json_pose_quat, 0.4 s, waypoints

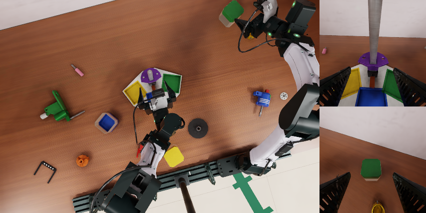R 544 -387 113, 78 38 -50, 44 -90 0, 93. L 372 16 82, 96 2 -26, 2 -100 0, 93. Camera 263 22 888, 4 -1 -100, -26 -97 0
{"right": {"position": [0.544, -0.387, 0.113], "rotation": [0.113, -0.845, -0.195, -0.486], "gripper": 0.093}, "left": {"position": [0.372, 0.016, 0.082], "rotation": [0.004, -0.794, -0.008, -0.607], "gripper": 0.093}}

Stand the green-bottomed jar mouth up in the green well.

{"right": {"position": [0.583, -0.364, 0.058], "rotation": [0.114, -0.842, -0.202, -0.487], "gripper": 0.094}, "left": {"position": [0.373, 0.015, 0.083], "rotation": [0.002, -0.794, -0.009, -0.608], "gripper": 0.094}}
